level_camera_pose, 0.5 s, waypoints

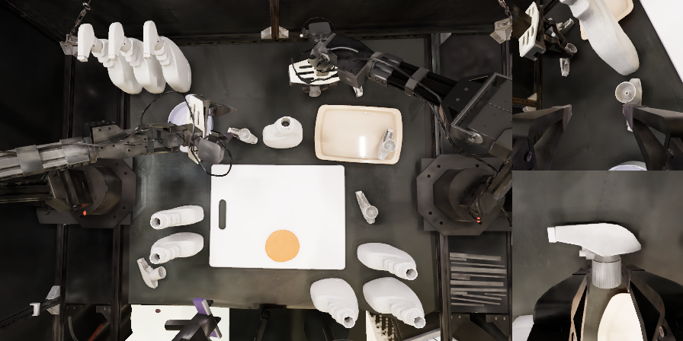R 100 829 276, -4 100 -1, 99 4 10, 30. L -113 744 166, 70 65 28, -18 54 -82, 57. Camera 856, -7 100 7, 100 7 0
R525707319496600499599504510030 L472686292570565528482554418057

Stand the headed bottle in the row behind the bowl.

R525707319496600499599504510000 L483686286590544505502507400058
